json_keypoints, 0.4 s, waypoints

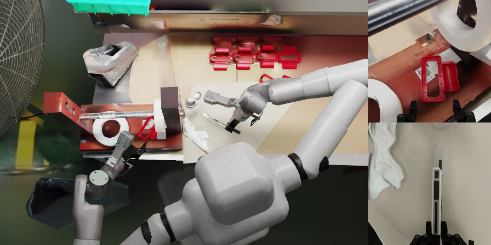R 238 -151 40, -2 23 -97, 61 -77 -20, 13. L 317 204 104, 44 -63 -64, -82 -58 1, 55. Camera 49 130 1379, 20 -9 -98, -41 -91 0
{"right": {"points": [241.1, -178.3, 156.2, 228.2, -138.1, 42.7, 248.3, -163.3, 36.3]}, "left": {"points": [263.9, 279.6, 180.6, 286.5, 182.6, 104.0, 347.3, 225.7, 103.5]}}

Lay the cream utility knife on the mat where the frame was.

{"right": {"points": [254.0, -189.2, 152.6, 244.1, -151.2, 38.4, 260.2, -171.8, 33.3]}, "left": {"points": [256.1, 295.0, 193.7, 279.1, 197.9, 117.2, 340.1, 241.6, 117.0]}}
